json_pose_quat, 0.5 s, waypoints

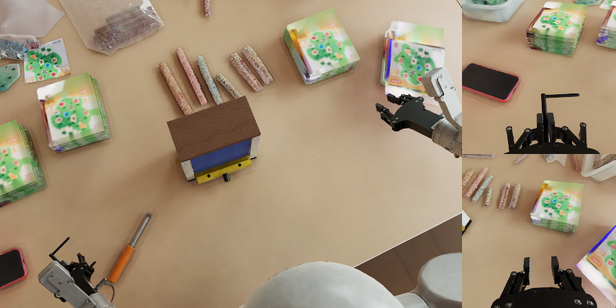R 388 -388 195, 77 30 -56, 37 -93 0, 29. L 287 397 104, 72 46 -52, 50 -86 -6, 6. Camera 130 64 1126, 27 -9 -96, -32 -95 0
{"right": {"position": [0.388, -0.388, 0.195], "rotation": [0.087, -0.866, -0.166, -0.463], "gripper": 0.029}, "left": {"position": [0.287, 0.397, 0.104], "rotation": [0.152, -0.844, -0.214, -0.467], "gripper": 0.006}}

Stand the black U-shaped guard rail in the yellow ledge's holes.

{"right": {"rotation": [0.088, -0.866, -0.165, -0.463]}, "left": {"position": [0.295, 0.278, 0.134], "rotation": [0.183, -0.766, 0.060, -0.613], "gripper": 0.000}}
